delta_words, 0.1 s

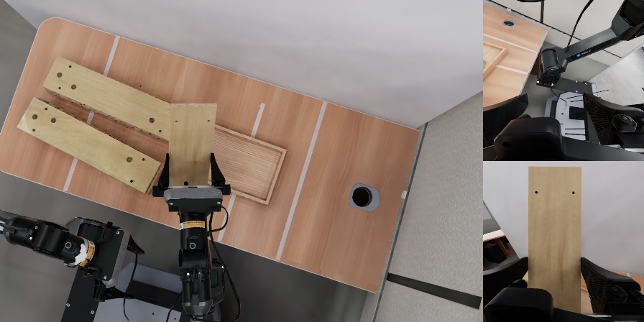R -109 1203 160, -7 19 98, 99 16 4, 91. L -244 1296 -90, 63 69 -35, -16 -33 -93, 99. Camera 1521, 0 99 13, 100 0 0

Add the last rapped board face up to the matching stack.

R left 16 up 8 near 28 tipaway 1 ccw 4 tipleft 3 close 40 L left 6 up 17 tipnear 4 ccw 1 tipright 4 open 1
